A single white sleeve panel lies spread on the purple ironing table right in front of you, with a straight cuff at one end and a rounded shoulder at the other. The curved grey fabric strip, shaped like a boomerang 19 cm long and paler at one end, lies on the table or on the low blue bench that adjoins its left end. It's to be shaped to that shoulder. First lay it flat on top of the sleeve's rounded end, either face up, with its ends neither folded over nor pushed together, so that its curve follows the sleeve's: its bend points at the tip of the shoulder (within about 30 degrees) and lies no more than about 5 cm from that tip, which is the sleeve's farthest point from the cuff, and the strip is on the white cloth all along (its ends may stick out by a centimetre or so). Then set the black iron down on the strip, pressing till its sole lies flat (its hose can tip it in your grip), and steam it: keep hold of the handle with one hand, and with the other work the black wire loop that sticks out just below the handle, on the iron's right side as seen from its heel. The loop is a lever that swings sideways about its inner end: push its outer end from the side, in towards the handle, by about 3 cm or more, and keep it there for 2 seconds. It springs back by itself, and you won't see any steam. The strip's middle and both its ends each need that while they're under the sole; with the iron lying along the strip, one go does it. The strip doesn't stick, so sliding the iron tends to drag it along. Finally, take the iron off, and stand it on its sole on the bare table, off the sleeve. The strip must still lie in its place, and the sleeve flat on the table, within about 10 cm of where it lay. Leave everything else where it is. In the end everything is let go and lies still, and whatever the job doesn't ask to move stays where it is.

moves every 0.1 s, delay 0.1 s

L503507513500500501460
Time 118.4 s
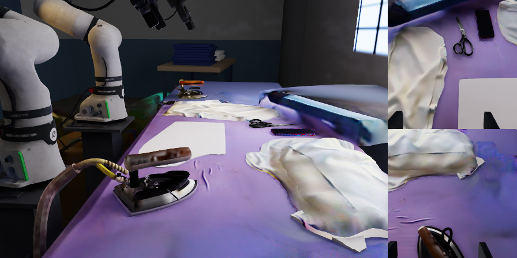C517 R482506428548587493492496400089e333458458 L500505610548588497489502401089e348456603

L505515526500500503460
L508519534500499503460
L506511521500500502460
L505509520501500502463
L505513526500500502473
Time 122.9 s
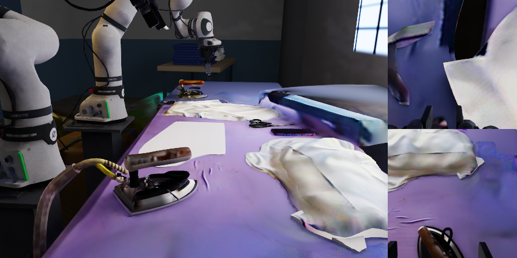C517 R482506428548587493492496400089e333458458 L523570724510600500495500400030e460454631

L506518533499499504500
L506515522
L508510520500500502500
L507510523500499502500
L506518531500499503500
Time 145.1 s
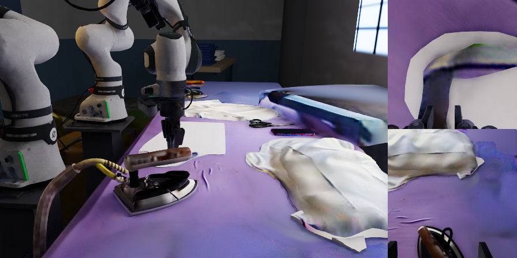C517 R482506428548587493492496400089e333458458 L482597492501600501459500591029e444449567

hold
hold
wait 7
L500481501
L500461502
L499451505500494500500
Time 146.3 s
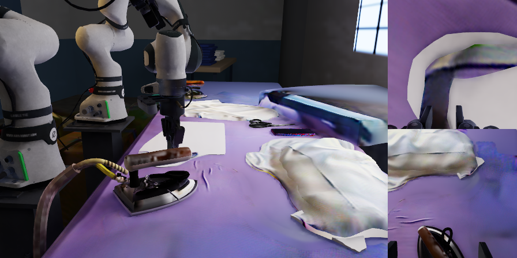C517 R482506428548587493492496400089e333458458 L482593492501600500459500591031e443447568

L497458507500489501500
L497470506500485501500
L499470507500482501500
L498467508500481500500
L497467509500481500500
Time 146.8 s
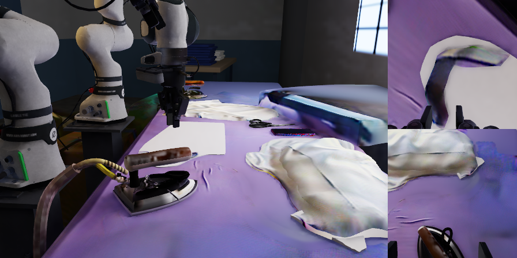C517 R482506428548587493492496400089e333458458 L482573495500600501438500578031e432438578

L497469508500481500500
L498469508500482500500
L499482505500490500500
L499495503
L499504500
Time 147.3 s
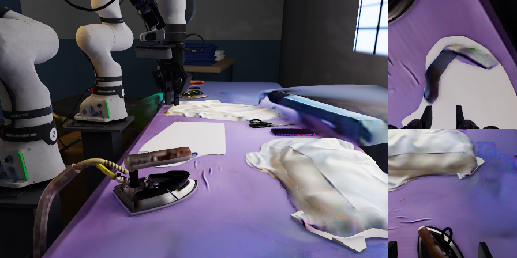C517 R482506428548587493492496400089e333458458 L482559498501600501419500559031e424434585

L500502499
hold
hold
hold
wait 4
R496503486501504502460 L500500500500484500536
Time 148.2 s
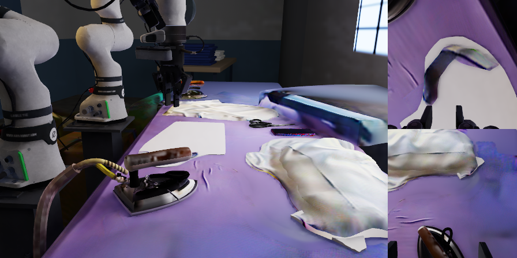C517 R482506428548587493492496400089e333458458 L482560498500600501419500559031e424434584

R491507472501507504460 L500500500500468500536
R489508464501508505460 L500500500500466499534
R491507468501508505460 L499500499500467500524
R490507468501508505460 L500500500500465500515
R491507468501508505460 L501500500501466500505
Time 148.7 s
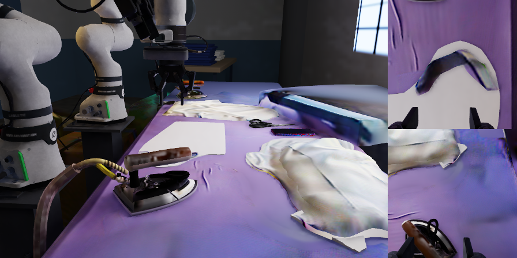C517 R477509415541590489479498402054e337454462 L482560497500600500400500506064e424434584

R491507467501508504460 L500500500501466499500
R490507467501509505460 L500500499501465500500
R490507467501508505469 L501500500501467500500
R491507468501508505478 L501500500501467500500
R491507467501508505487 L500501499501465500500
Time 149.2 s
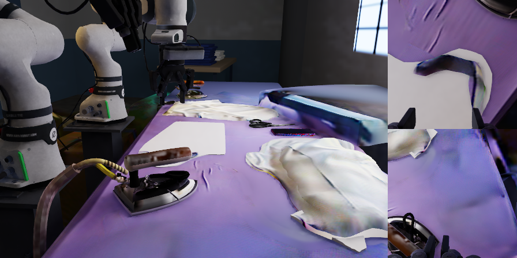C517 R472513398532594486464498407008e345448464 L483560498499600500417500445066e424434584

R490507467501508505500 L499501499500466500500
R490507468501508505500 L500501499500466500500
R490507467501509505500 L500500499500465499500
R490507468501508505500 L500500499501467499500
R491507469501508504500 L497500485501477500500
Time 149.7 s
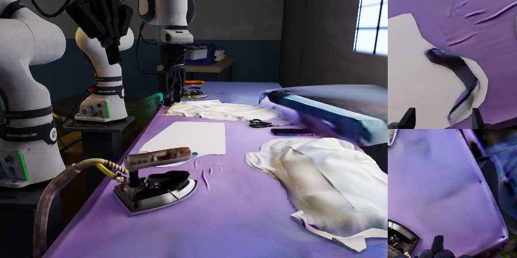C517 R466517381521596484450497413000e356440462 L483560498499600500468499405066e425434584

R491507469501508504500 L496500471501486500500
R490507468501508505500 L495501462501488500500
R495504479500505503500 L498502477501493500500
R499501493 L498500479501493500500
R500498501 L497499473500489500500
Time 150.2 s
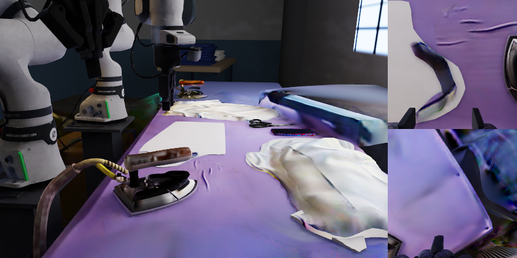C517 R462521368513598483441495420000e366435458 L481560485499600500492500400066e429437577

L493500462501488500500
L497502477501493500500
L499500479501493500500
L498499473500489500500
L494501462501488500500
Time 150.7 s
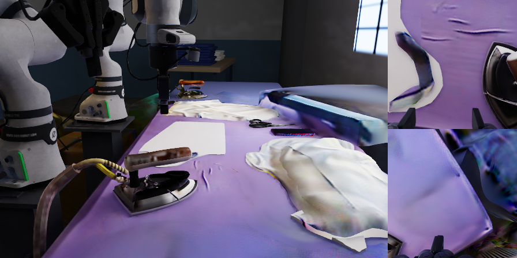C517 R462520368514598483441494420000e365436459 L478559472499600499510499401066e432441571

L497502476502493499500
L500500479501492499500
L498498473500489500500
L494501463501488500500
L497503476501493500500
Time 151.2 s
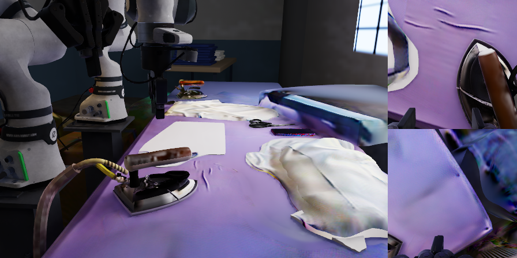C517 R462520368514598483441494420000e365436459 L475560456499600499528499404066e435447561

L500500478501493500500
L499498474501489500500
L495500465501488500500
L496502475501492500500
L501500484501494500500
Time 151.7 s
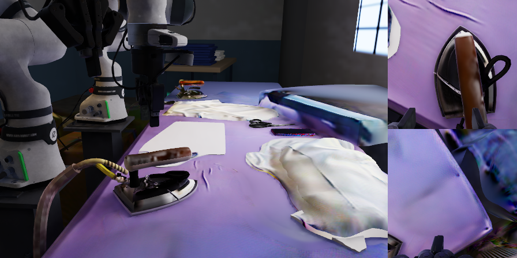C517 R462520368514598483441494420000e365436458 L472560442499600500544500410066e436456551

L502498486501494500500
L497501482500494500500
L498502485500495499500
L501500490501496500500
L501499492501497500500
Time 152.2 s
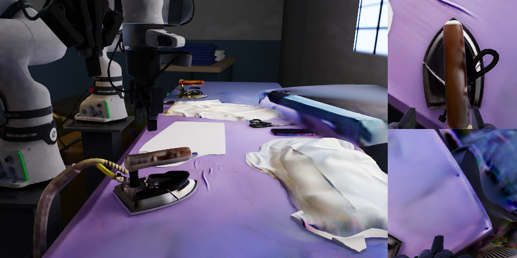C517 R462520368514598483441494420000e365436458 L471560434499600499552500415066e436462546

L500501492501497500500
L500502493500497500500
L500500493500497500500
L501500493500497500500
L500501496
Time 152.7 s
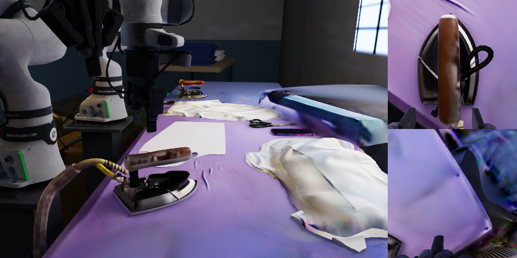C517 R462520368514598483441494420000e365436458 L471560430499600499556500417066e436465543

hold
hold
hold
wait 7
L501515500
L501530499500499500500
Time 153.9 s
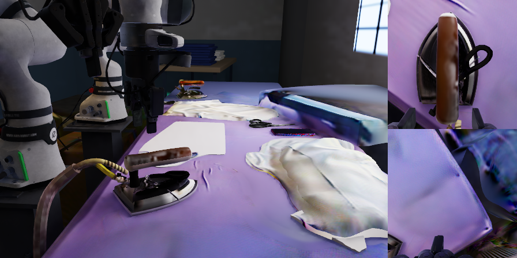C517 R462520368514598483441494420000e365436458 L471561430499600500557500418066e436467542

L502537498
L501529498
L501519500
L501516500
L501512499
